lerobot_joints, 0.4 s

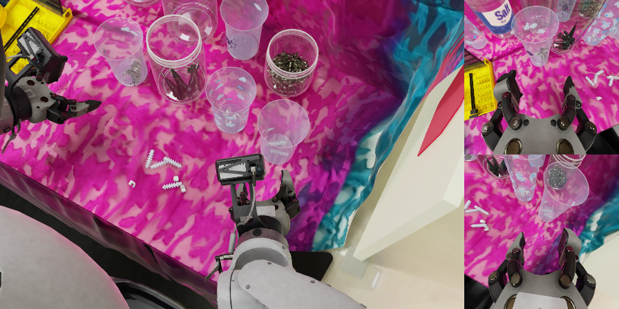R joints -17 -38 -32 -120 -26 52 3, 370 -117 94, 74 32 -60, 54 -81 23, 69. L joints 112 -62 -88 -113 69 -8 -20, 373 255 96, 79 -29 -53, -35 -94 -1, 87. Camera 136 -182 946, 28 15 -95, 48 -88 0
{"right_j1.pos": -16.7, "right_j2.pos": -38.0, "right_j3.pos": -32.4, "right_j4.pos": -119.6, "right_j5.pos": -25.8, "right_j6.pos": 52.4, "right_j7.pos": 3.0, "right_grip.pos": 57, "left_j1.pos": 112.2, "left_j2.pos": -62.3, "left_j3.pos": -88.2, "left_j4.pos": -113.4, "left_j5.pos": 68.6, "left_j6.pos": -8.5, "left_j7.pos": -20.4, "left_grip.pos": 72}

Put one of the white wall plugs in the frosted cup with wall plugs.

{"right_j1.pos": -57.4, "right_j2.pos": -47.3, "right_j3.pos": 2.3, "right_j4.pos": -103.8, "right_j5.pos": -21.7, "right_j6.pos": 57.2, "right_j7.pos": -25.7, "right_grip.pos": 73, "left_j1.pos": 105.6, "left_j2.pos": -44.0, "left_j3.pos": -89.6, "left_j4.pos": -119.8, "left_j5.pos": 57.9, "left_j6.pos": -24.1, "left_j7.pos": -44.9, "left_grip.pos": 53}
